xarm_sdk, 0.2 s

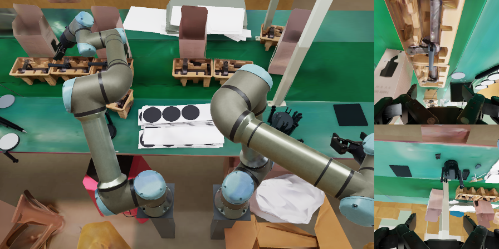R 122 -519 412, 84 -2 -54, 0 100 -5, 88. L 701 735 222, 0 73 -68, -100 -3 -3, 88. Camera -338 6 1197, 53 2 -85, 3 -100 -1
right.set_servo_cartesian([122.2, -519.0, 411.5, -174.6, 57.5, -175.3])
right.set_gripper_position(850)
left.set_servo_cartesian([700.9, 735.3, 221.6, -177.3, 47.2, -86.4])
left.set_gripper_position(850)

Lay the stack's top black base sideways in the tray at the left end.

finish()
